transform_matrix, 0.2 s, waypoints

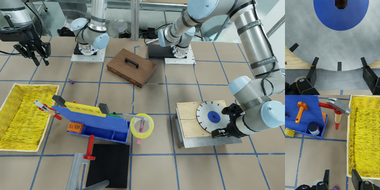R 420 -427 314, 34 3 -94, 9 -100 0, 39. L 714 449 138, 0 0 -100, -8 100 0, 76. Camera 860 13 813, -48 5 -87, 1 100 5
right matrix: 0.936 0.086 0.342 0.420 0.080 -0.996 0.031 -0.427 0.343 -0.002 -0.939 0.314; gripper: 0.039
left matrix: -0.997 -0.080 0.005 0.714 -0.080 0.997 0.000 0.449 -0.005 -0.001 -1.000 0.138; gripper: 0.076

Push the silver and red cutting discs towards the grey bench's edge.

left matrix: -0.997 -0.078 0.003 0.707 -0.078 0.997 0.000 0.449 -0.003 -0.001 -1.000 0.134
